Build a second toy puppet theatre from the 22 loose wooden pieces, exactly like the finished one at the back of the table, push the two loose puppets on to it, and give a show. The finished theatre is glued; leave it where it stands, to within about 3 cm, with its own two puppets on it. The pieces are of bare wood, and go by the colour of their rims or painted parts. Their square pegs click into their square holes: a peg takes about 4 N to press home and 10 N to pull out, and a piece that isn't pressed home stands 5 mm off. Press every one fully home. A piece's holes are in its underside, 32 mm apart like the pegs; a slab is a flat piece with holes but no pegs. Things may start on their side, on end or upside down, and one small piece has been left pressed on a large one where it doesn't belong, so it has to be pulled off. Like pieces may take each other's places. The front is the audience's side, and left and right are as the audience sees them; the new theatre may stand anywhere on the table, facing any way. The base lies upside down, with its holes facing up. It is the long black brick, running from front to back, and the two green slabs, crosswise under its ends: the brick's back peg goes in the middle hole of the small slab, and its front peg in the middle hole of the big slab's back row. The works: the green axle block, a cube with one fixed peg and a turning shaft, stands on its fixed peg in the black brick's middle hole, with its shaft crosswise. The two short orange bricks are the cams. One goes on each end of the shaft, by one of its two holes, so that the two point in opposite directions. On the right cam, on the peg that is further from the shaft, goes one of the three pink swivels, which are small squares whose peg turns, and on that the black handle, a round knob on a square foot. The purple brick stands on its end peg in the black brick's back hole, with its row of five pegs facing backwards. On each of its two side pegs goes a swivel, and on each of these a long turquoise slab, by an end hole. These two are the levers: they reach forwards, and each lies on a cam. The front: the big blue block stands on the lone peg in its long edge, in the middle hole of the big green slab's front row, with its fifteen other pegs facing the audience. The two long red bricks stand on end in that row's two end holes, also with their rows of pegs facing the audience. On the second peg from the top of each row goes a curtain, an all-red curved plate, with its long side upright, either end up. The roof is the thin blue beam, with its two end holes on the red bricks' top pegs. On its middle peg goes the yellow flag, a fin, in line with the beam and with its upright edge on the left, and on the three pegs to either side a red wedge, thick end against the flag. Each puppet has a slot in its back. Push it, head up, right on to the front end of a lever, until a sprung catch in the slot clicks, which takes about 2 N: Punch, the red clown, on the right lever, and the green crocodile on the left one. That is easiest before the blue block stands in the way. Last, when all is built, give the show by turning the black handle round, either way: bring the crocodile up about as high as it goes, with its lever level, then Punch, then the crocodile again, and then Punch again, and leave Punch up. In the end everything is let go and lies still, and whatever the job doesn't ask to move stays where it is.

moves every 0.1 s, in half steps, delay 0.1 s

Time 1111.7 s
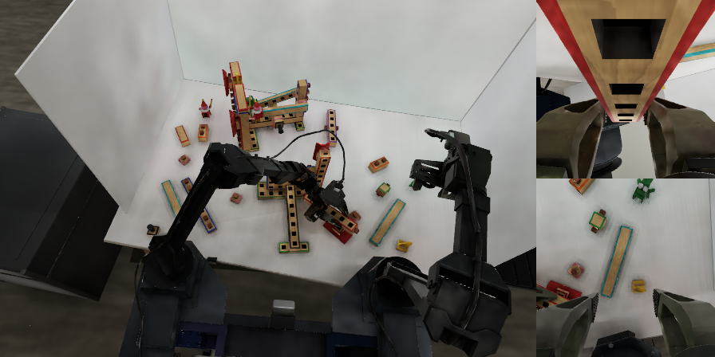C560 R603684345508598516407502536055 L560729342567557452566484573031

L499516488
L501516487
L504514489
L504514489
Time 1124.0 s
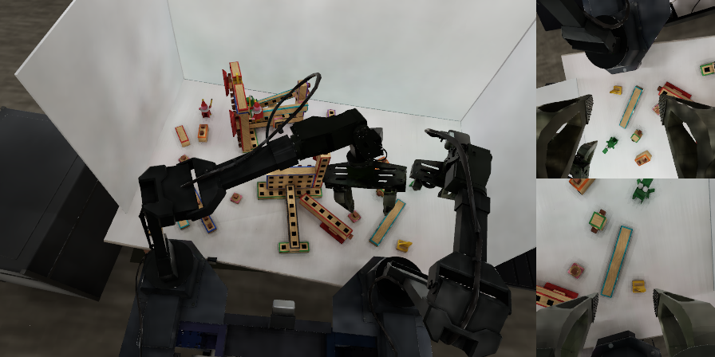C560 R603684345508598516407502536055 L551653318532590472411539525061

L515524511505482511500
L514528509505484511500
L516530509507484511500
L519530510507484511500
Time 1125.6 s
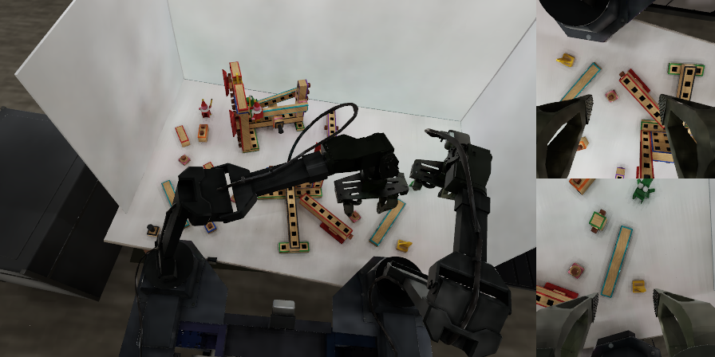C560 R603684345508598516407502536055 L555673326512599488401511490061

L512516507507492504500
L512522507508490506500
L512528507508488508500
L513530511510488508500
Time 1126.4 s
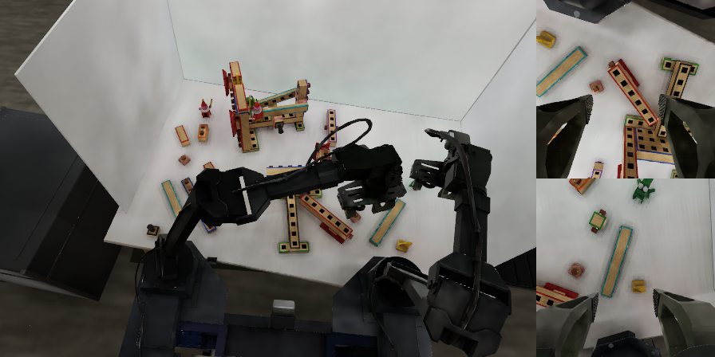C560 R603684345508598516407502536055 L555682329503600495403502477061

L512528507510488508500
L512528507512488506500
L511526510512490506500
L510526508512490506500
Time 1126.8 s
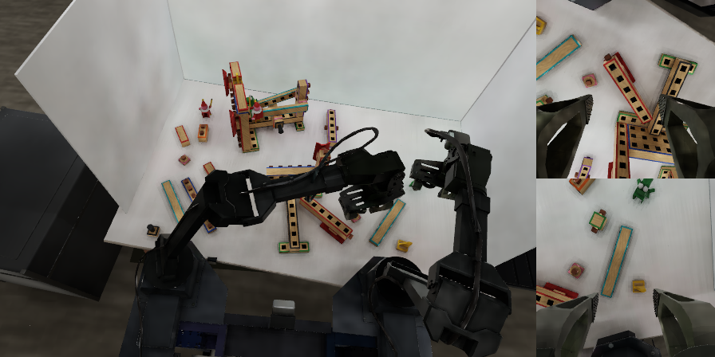C560 R603684345508598516407502536055 L556687331498600499405498470061

L511530510512488507500
L511530510512488507500
L512528509512488506500
L510524508512490506500
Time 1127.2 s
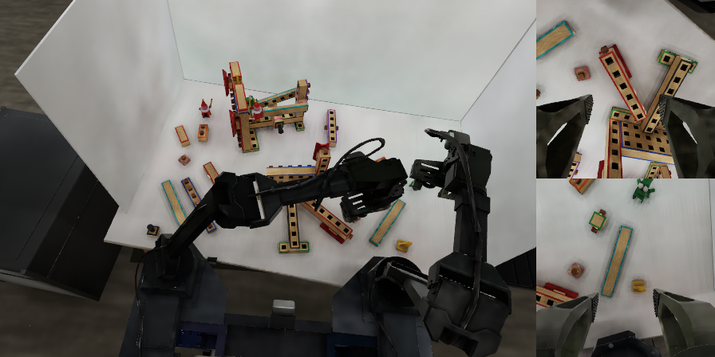C560 R603684345508598516407502536055 L556692333492600503408494462061

L508524508514490505500
L508526508514488505500
L508528508514488505500
L508530508514490507500
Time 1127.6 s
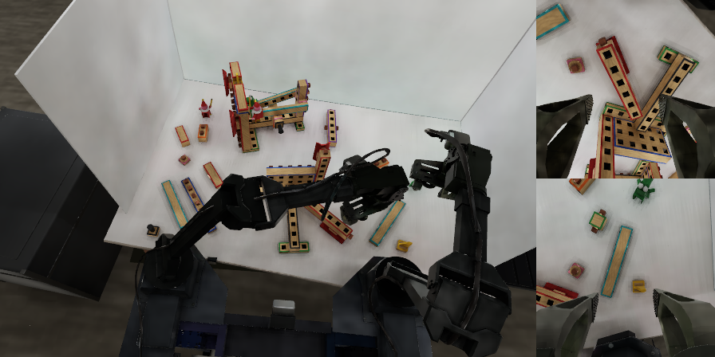C560 R603684345508598516407502536055 L556697335487599508411492454061

L509526510514490505500
L508526506514490505500
L506528509515488505500
L507528511517488504500
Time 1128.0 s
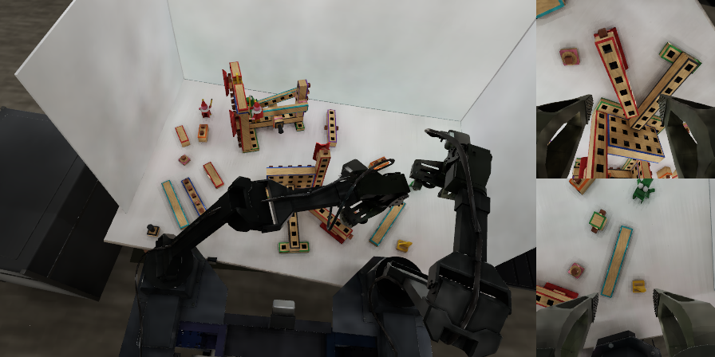C560 R603684345508598516407502536055 L555703336482597513416491447061

L508528508515488505500
L510522506515490505500
L508522506515490505500
L508524506515492503500
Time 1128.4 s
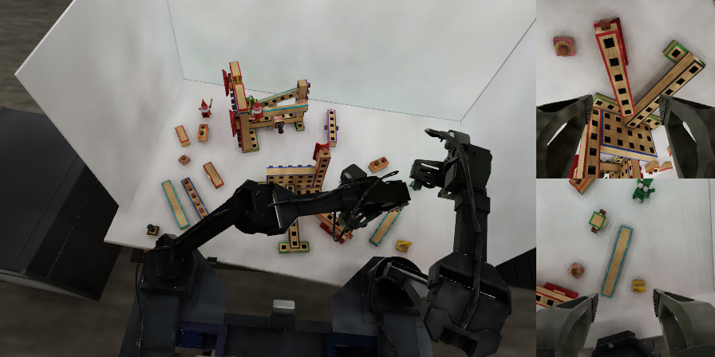C560 R603684345508598516407502536055 L555708338476595518421491440061

L506528507517490504500
L507526511517490504500
L506524507515492503500
L506522509517492502500
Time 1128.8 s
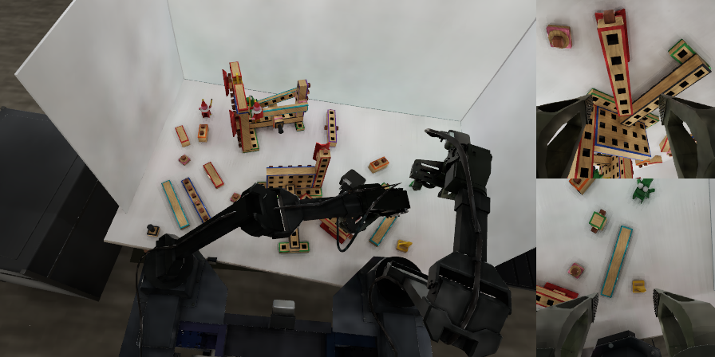C560 R603684345508598516407502536055 L554714340471593523426493433061

L504524507517492502500
L504522507517492502500
L506520507515494501500
L506518507515494501500
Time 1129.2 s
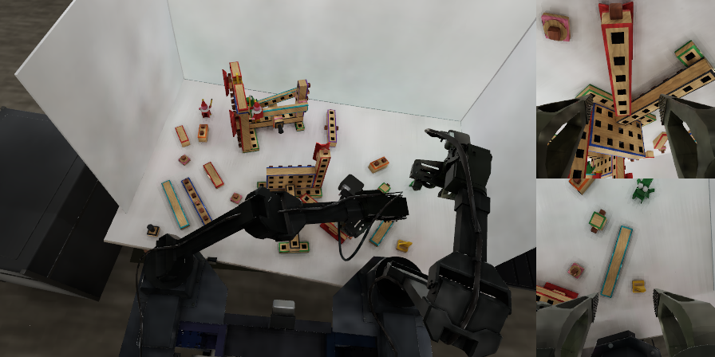C560 R603684345508598516407502536055 L553718341467590528430497428061

L507518504513496501500
L511510502510498500500
L507508503508500500500
L503506503506500499500
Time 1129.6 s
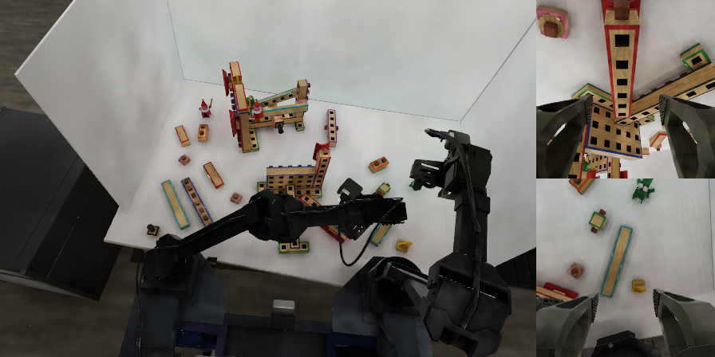C560 R603684345508598516407502536055 L553722343464588531433499426061

L505506503505500497500
L501508506506500499500
L499508504
L499508504
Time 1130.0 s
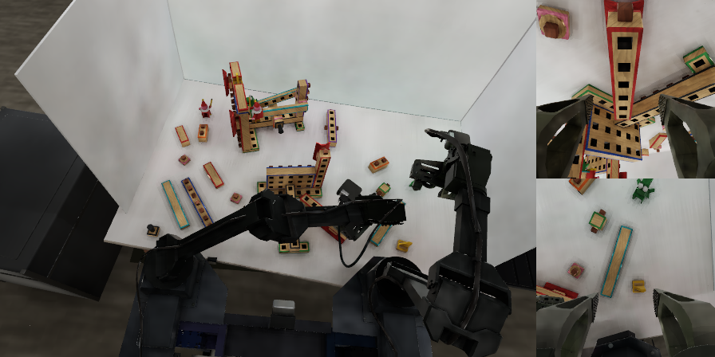C560 R603684345508598516407502536055 L553723343464588532434500425061

L497510505
L497510507
L498508509
L498508509506500501500
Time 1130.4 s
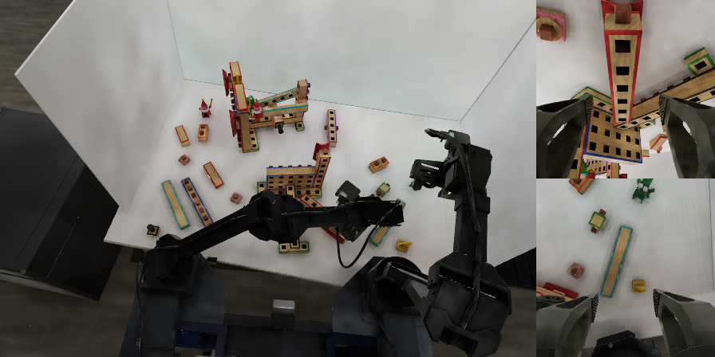C560 R603684345508598516407502536055 L552725343464588532433500426061

L498508509
L496508509
L494510512
L496510511
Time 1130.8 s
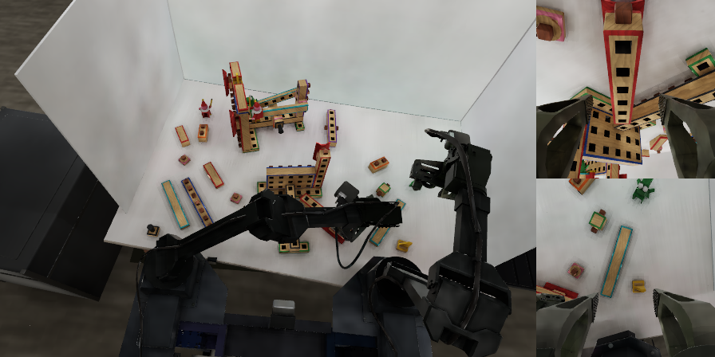C560 R603684345508598516407502536055 L552726344464587533433500426061

L498506511
L500502508
L500502508
L499502506
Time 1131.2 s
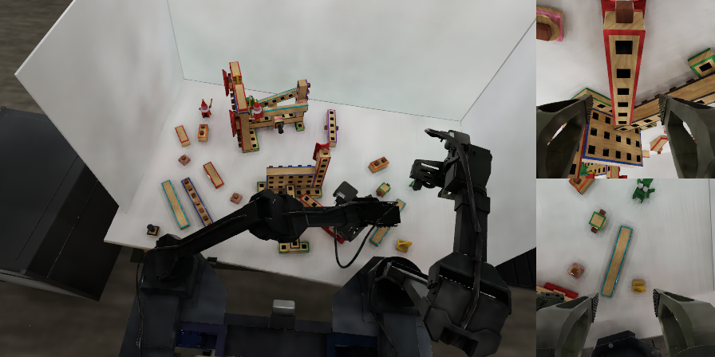C560 R603684345508598516407502536055 L551727344464587533433500425061

L499502506
L500500508
L499502506
L501500506
L499500506
L501498506
L502500508
L502500508
L499500506
L501500506
L501498506
L501498506
L501500504
L501498506
L501500506
L503500505
L503498505
L501500506
L501498506
L503500505
L501498506
L501498506
L499502515505500497500
L497506521507504496500
L495512524507504496500
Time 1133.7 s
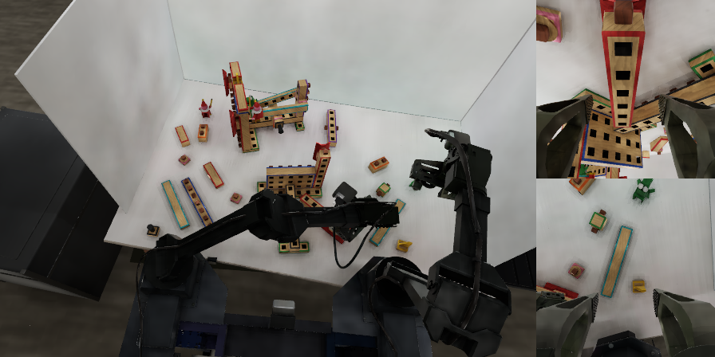C560 R603684345508598516407502536055 L551729345464587533433501426061

L494510520505502497500
L496506517505500497500
L497504515505500497500
L497504513
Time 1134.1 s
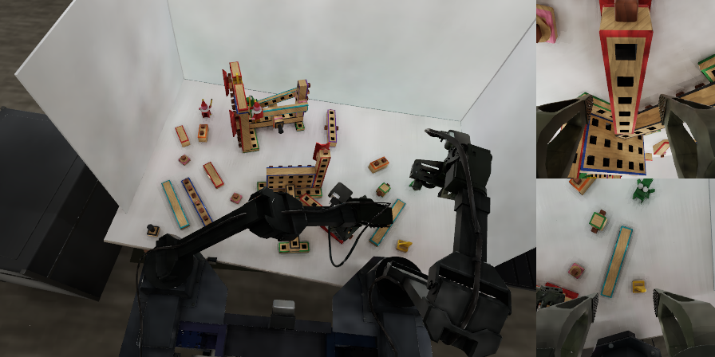C560 R603684345508598516407502536055 L549733347464587534432501426061

L499504515
L499504513
L498502511
L496504511
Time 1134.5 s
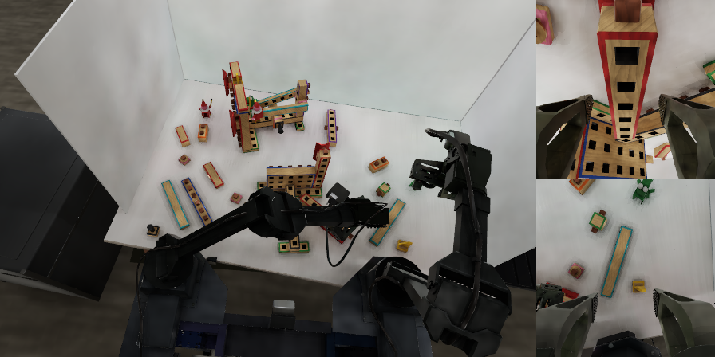C560 R603684345508598516407502536055 L548735348465587535432502426061

L499504513
L498504511
L498504511
L496506511
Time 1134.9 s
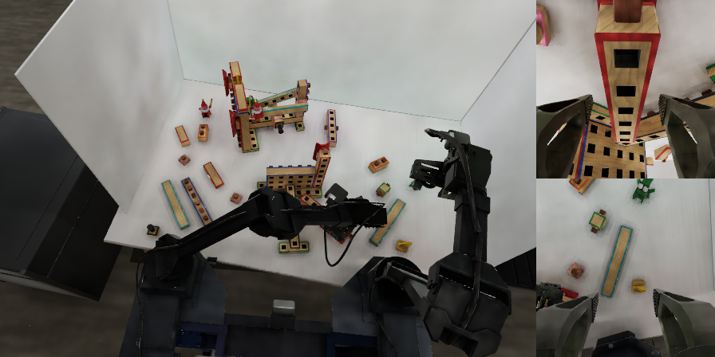C560 R603684345508598516407502536055 L548736348465587535432502426061

L496506511
L498504511504502501500
L498506511
L498508509
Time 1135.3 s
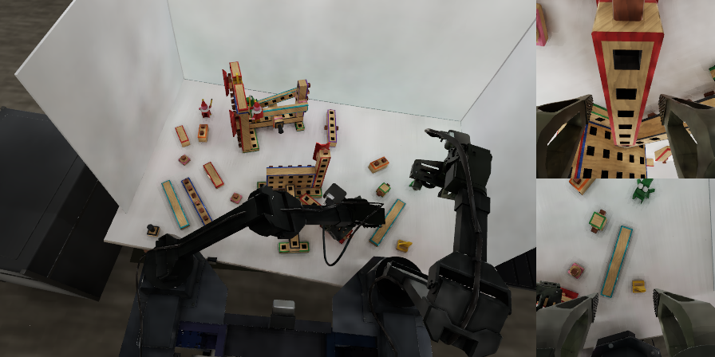C560 R603684345508598516407502536055 L547737349465587535432502426061

L498508511
L496512509
L496512509
L496508507
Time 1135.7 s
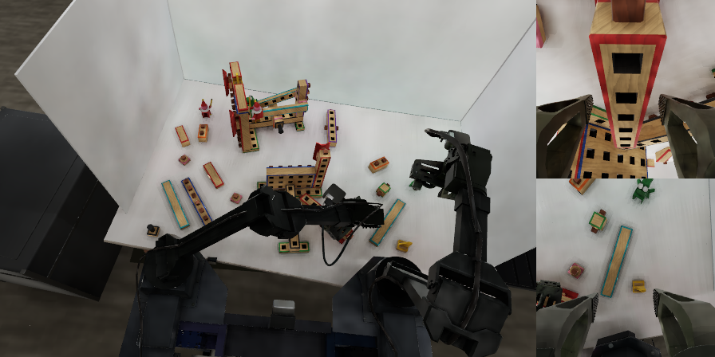C560 R603684345508598516407502536055 L547739350465587535432502427061

L497506507
L498502509
L501500506
L499502506
L501502504
L497502507
L499502506
L499502506
L501502506
L499502506
L499500506
L501500506
L499502506
L501500506
L499502506
L499502506
L501500506
L499500506
L501500506
L501500506
L499502506
L501500506
L501502504
L501500506
L501500506502500500460
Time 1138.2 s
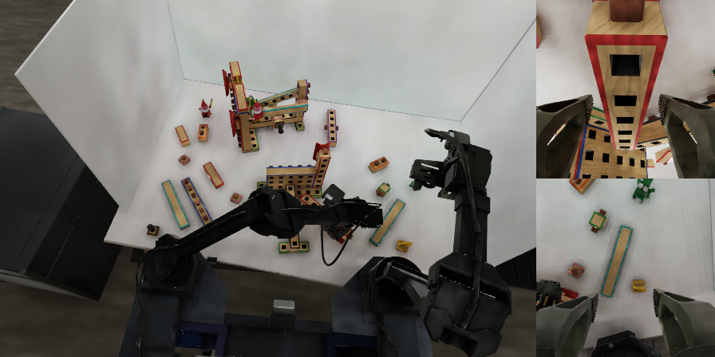C560 R603684345508598516407502536055 L546739350465587535432502427061

L499502506502500501460
L502500508502500500460
L503500503502502500470
L503498505502500500470
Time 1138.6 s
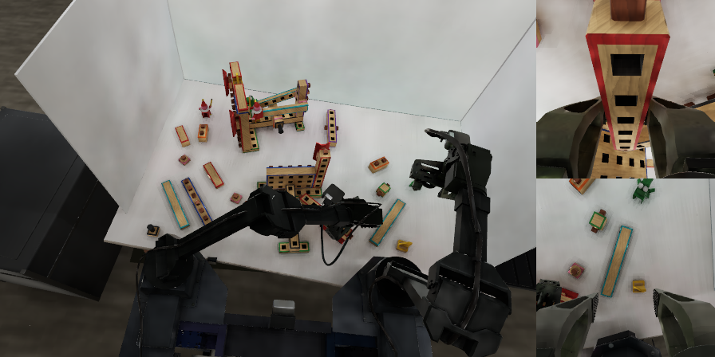C560 R603684345508598516407502536055 L546739350465587535432502426031

L501500506502500500470
L502500508
L501502506
L501500506
L501500506
L501500506
L503502505
L501500506
L501500506
L502500508
L503500505
L501500506
L501502506
L504500507
L501500506
L501500506
L501502506
L501500506
L503500505
L503500505
L501500506
L501500506
L503498505
L503498505
L503500505
L501502504
L504480507
L506460507
L512428506503500493490
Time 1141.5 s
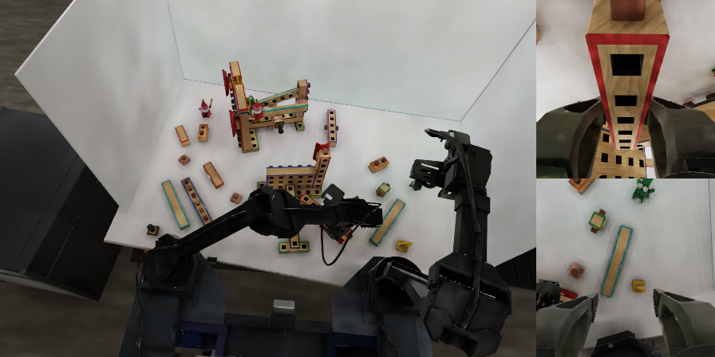C560 R603684345508598516407502536055 L545739350464586534433501426031

L521402510504498489490
L529372510505494478490
L530356514508488473490
L526346514507484470490
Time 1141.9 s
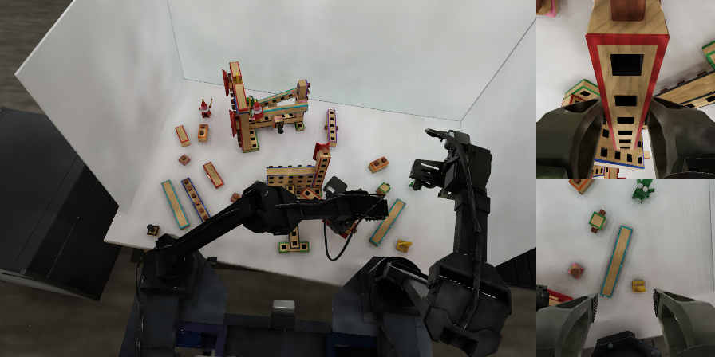C560 R603684345508598516407502536055 L547726350466588534435504424031

L518346516507482468490
L513344511507484468490
L508342508507484468490
L499346506507484468490
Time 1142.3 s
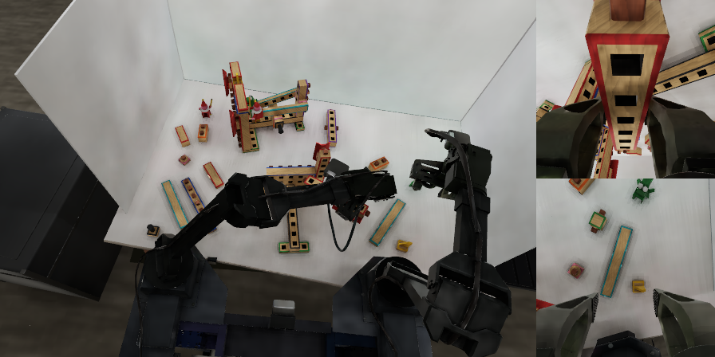C560 R603684345508598516407502536055 L549704352477592533445515418031

L493346506505484468490
L487348505505486468490
L480348503505484468490
L471352501505486468490
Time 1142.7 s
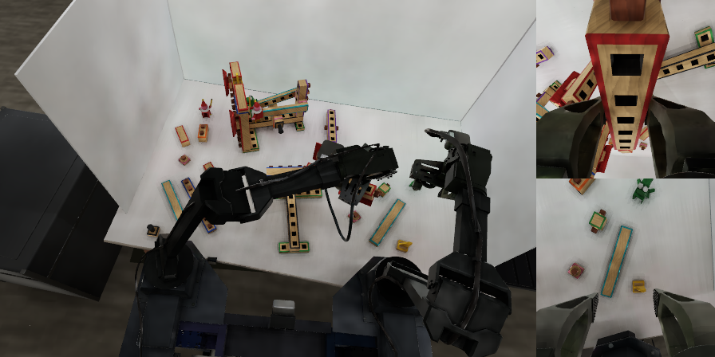C560 R603684345508598516407502536055 L547681352488594532456524414031

L467354499507488468490
L457362500508494471490
L446370506509500477490
L453410511511508487490
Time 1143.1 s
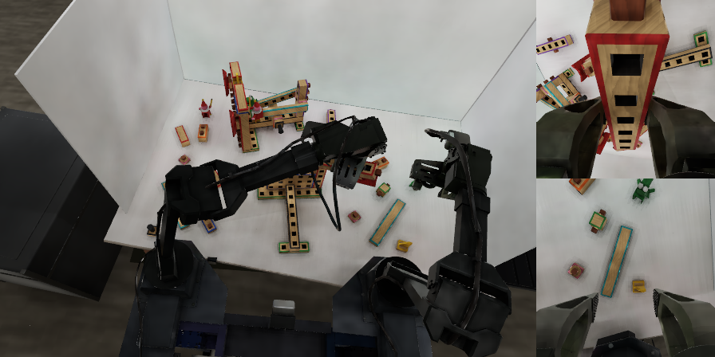C560 R603684345508598516407502536055 L540659351501594534465532412031

L462444515514516497490
L471470517514520505490
L477480518514518505490
L478490521514522509490
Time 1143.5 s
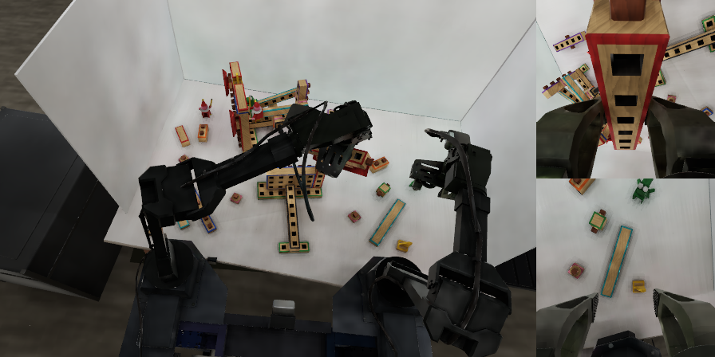C560 R603684345508598516407502536055 L534650353506592538458537417031

L481500525518528514490
L486504520513520513490
L486506520513522513490
L489508521516528517490
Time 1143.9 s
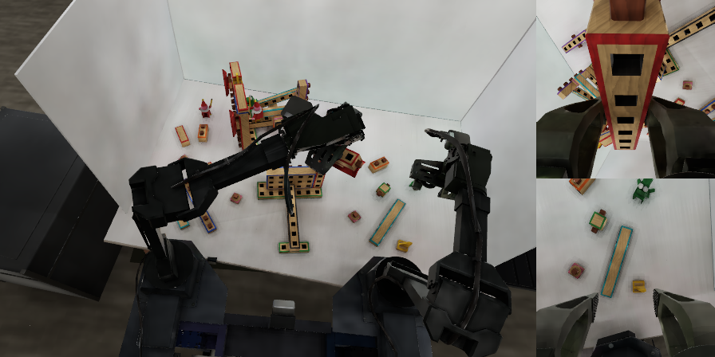C560 R603684345508598516407502536055 L531651356504590544444538427031

L490504519513522513490
L490508521514524515490
L487510522515528519490
L491508516512522516490
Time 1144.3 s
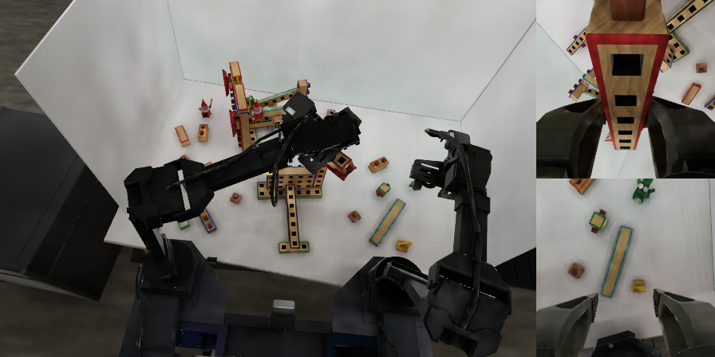C560 R603684345508598516407502536055 L529653359502587548430536439031

L490508519512522516490
L487510522515528519490
L485512524516534523490
L485514524516534525490
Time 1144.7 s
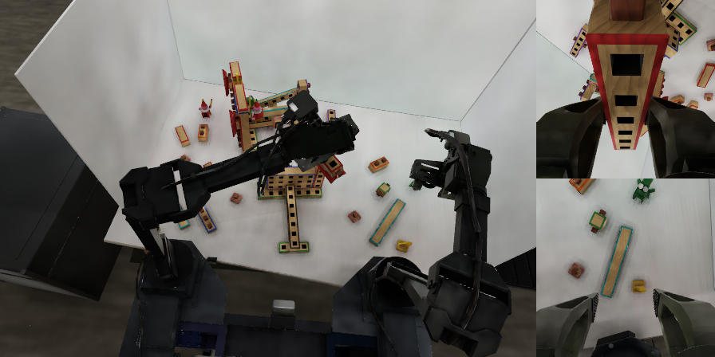C560 R603684345508598516407502536055 L527657362500585553417530453031

L483512523517534527490
L487514524517534527490
L487512522515536527490
L488512519515536527490
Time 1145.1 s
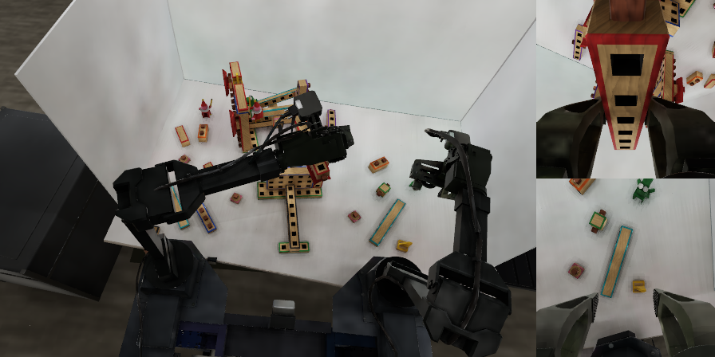C560 R603684345508598516407502536055 L524660365498581559405517474031

L484512520515534527490
L488512519514532525490
L491504514512522516490
L493504512510522516490
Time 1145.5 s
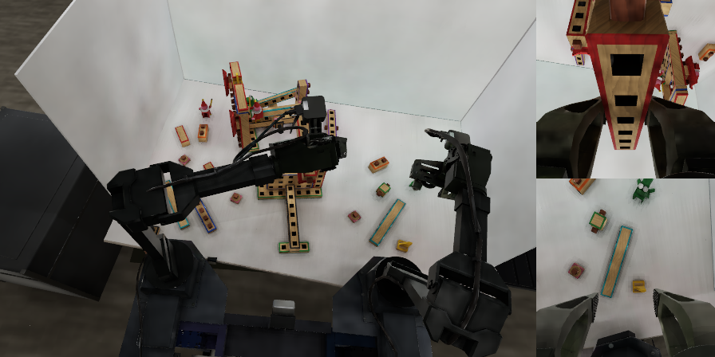C560 R603684345508598516407502536055 L521664368497577563400502493031

L493504512510524518490
L494502512510522516490
L494506512510520516490
L494502512510520516490
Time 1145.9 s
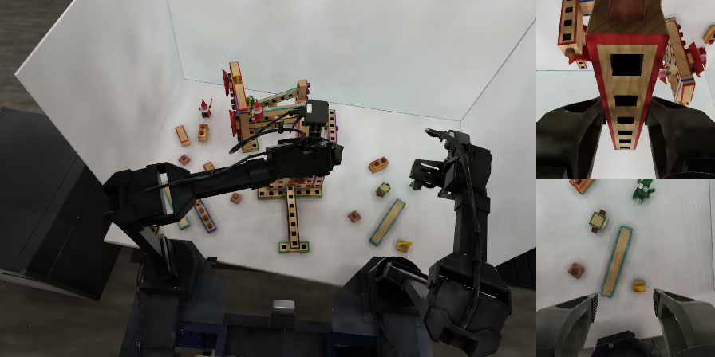C560 R603684345508598516407502536055 L520666369497575566401491506031

L496502509508520515490
L496502509508518515490
L498500509507516513490
L498498509509516510490
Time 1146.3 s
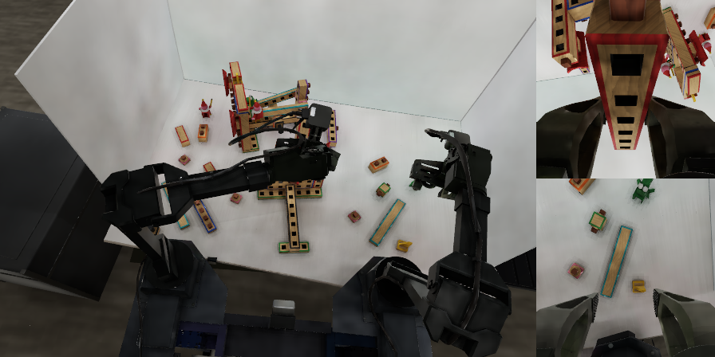C560 R603684345508598516407502536055 L519668370497573568403482516031

L496498509509516510490
L498498509509516510490
L499500506507514511490
L499498506506510507490
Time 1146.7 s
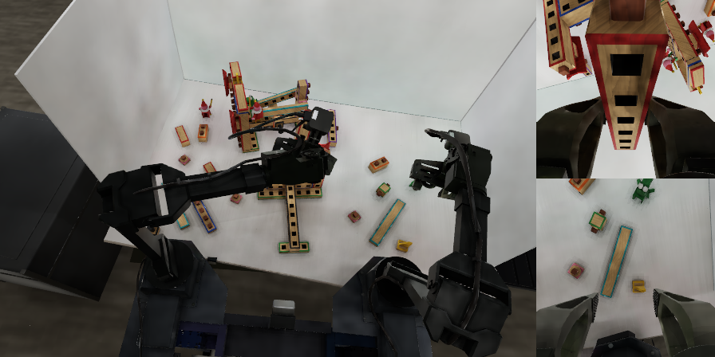C560 R603684345508598516407502536055 L518669370498572570406474524031

L501496506506510507490
L500496508506514509490
L498500509507516513490
L497502507507514511490
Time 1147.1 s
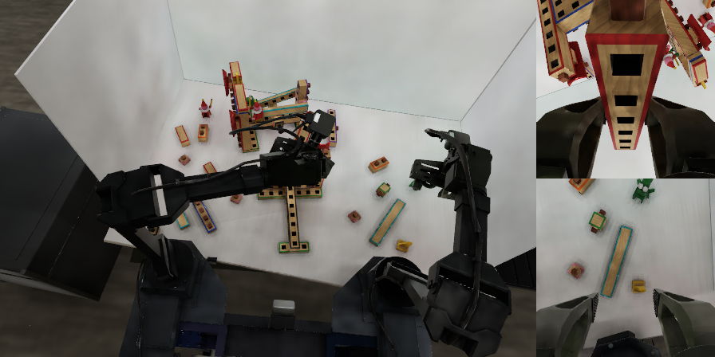C560 R603684345508598516407502536055 L517670371498571570410469529031

L499502506509514510490
L499498506506510507490
L503494505505508505490
L505492505504506501490
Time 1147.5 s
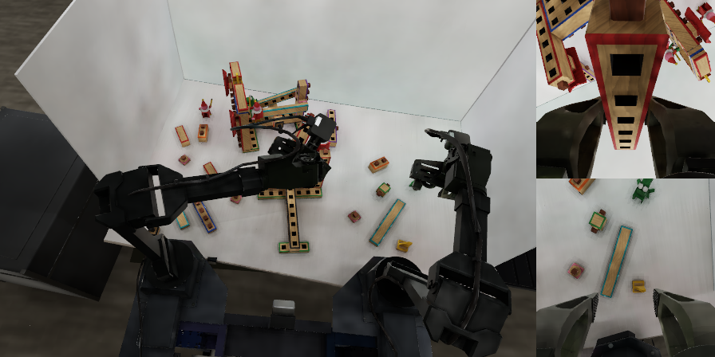C560 R603684345508598516407502536055 L516672371498570572413463534031

L503492505
L503494503
L505494503
L505492503
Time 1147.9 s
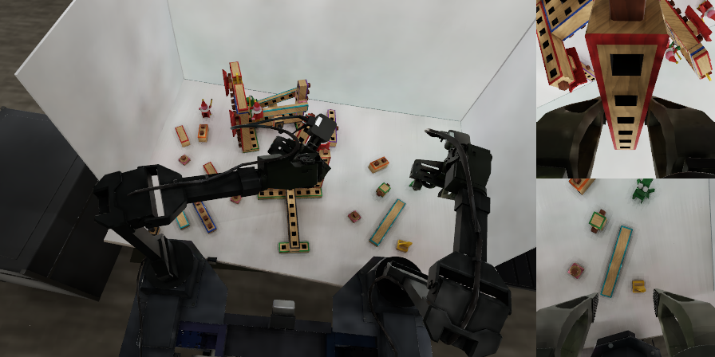C560 R603684345508598516407502536055 L516671371499570572414463535031

L505492505
L505492503
L505492503
L505492505
L503492505
L503494505
L505492503
L505492505
L505492503
L505492503
L505492505
L503494505
L505492503
L505492503
L505490505
L505492505
L505490505
L503492505
L505492503
L499502504507514511490
L494508508509524521490
L492514508511532528490
L491516506509534531490
L493514504509534529490
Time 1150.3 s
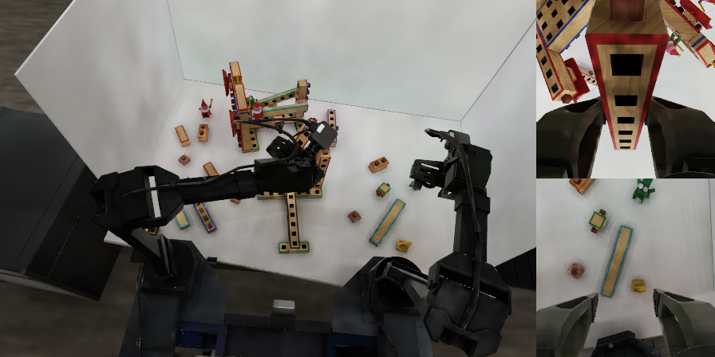C560 R603684345508598516407502536055 L514674372500568573425451545031

L493516504509534529490
L490516502509534529490
L490518502509534529490
L490520500509534531490
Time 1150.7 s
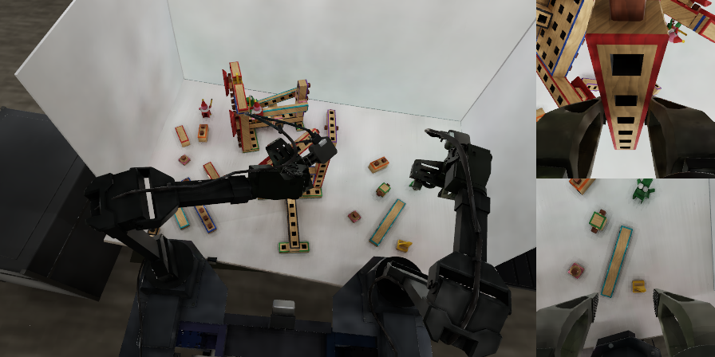C560 R603684345508598516407502536055 L512678372502566575447437556031

L492518500509534531490
L492520500509534529490
L491522498507534529490
L491522496507534529490
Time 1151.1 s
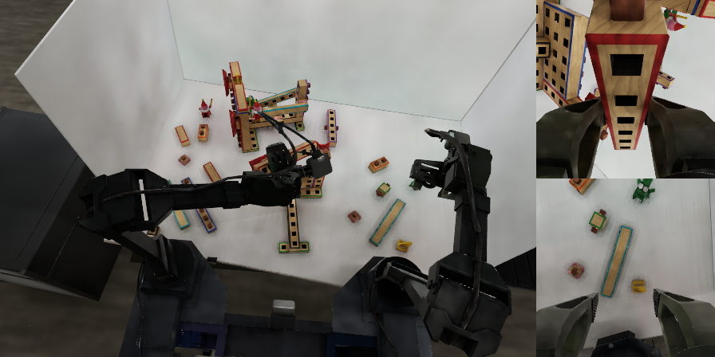C560 R603684345508598516407502536055 L510683371505564577472427562031

L491522496507534529490
L490524494507534531490
L492524492507534529490
L497516495505522519490
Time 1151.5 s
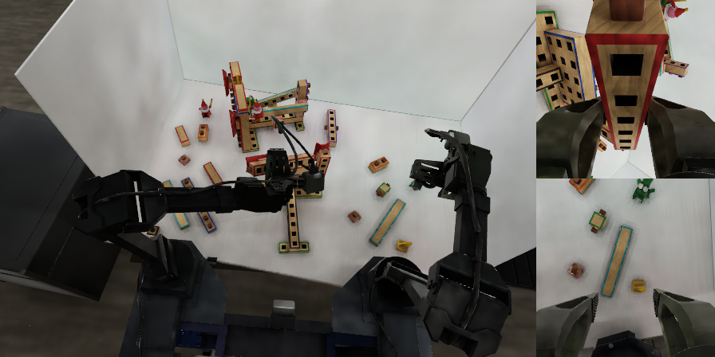C560 R603684345508598516407502536055 L507687370508563577500422563031

L495516497505522519490
L494520493505526523490
L494516493504522518490
L495516495504522518490
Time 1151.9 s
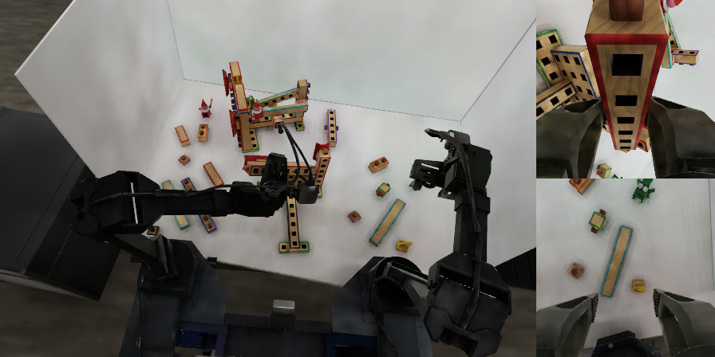C560 R603684345508598516407502536055 L505691369510563577519422560031

L494520491503526522490
L494518493503522520490
L492520492503522520490
L492522492505526521490
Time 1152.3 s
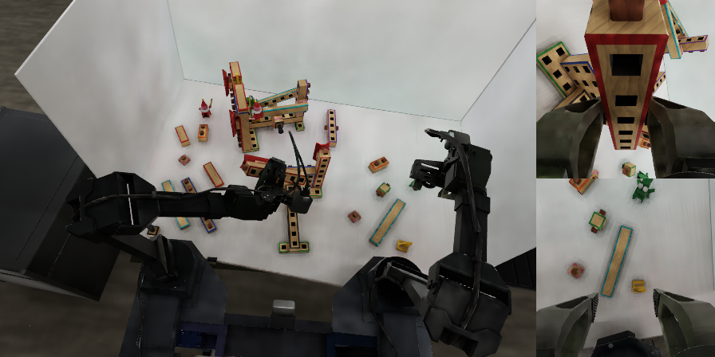C560 R603684345508598516407502536055 L504694367512563577536425556031

L494520493504522518490
L492522492503522520490
L489524488503526522490
L489520490503522520490
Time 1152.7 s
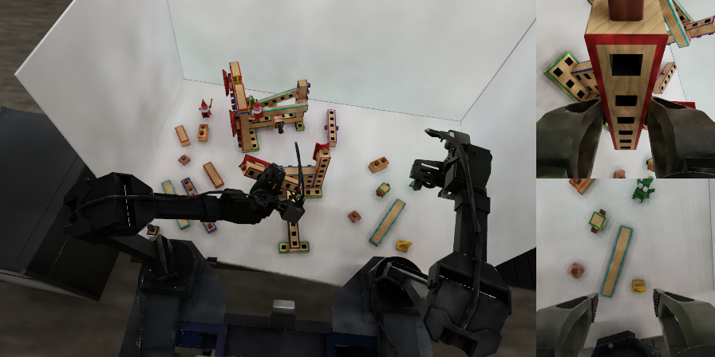C560 R603684345508598516407502536055 L502697365515563576552430549031

L489524488503522520490
L489524488503526522490
L489524488503524520490
L491524488501524520490
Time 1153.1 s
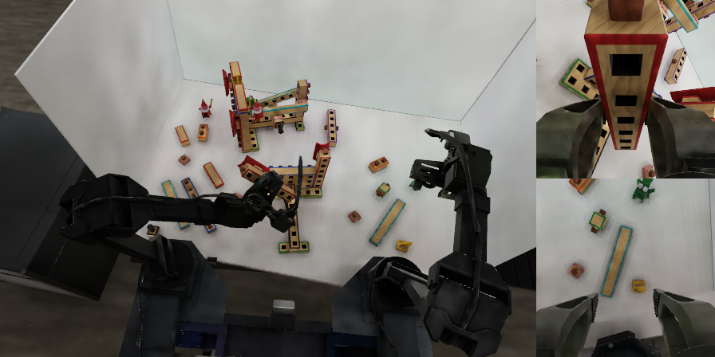C560 R603684345508598516407502536055 L499701363517564575567437539031

L489526486501524522490
L489526486501522520490
L489524486503524520490
L484528485503526522490
